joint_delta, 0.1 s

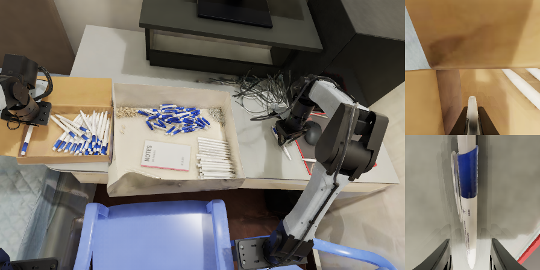R joints -17 125 96 -73 7 -32, 344 -458 23, -24 -6 -97, 27 -96 -1, 33. L joints -3 110 75 -39 -14 3, 415 347 45, 29 22 -93, -3 -97 -24, 8. Camera 5 0 715, 46 -20 -87, -10 -98 18

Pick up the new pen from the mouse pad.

R500507479525501500501 L500517485526503500492
